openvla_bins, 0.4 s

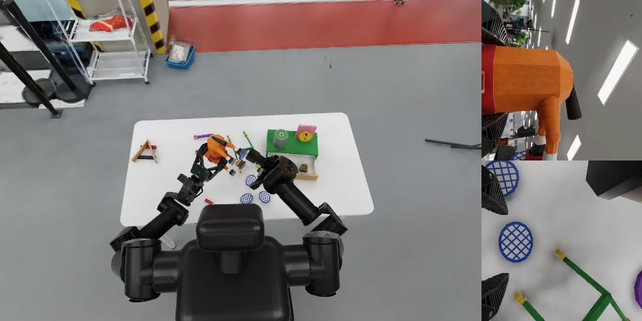R 64 88 1355, -37 26 89, 45 -78 42, 75. L -86 -64 1185, 56 -83 -1, 79 54 -29, 72. Camera 1280, 0 -47 -88

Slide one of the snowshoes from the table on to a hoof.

121 134 146 128 128 128 201 128 128 128 128 128 128 83
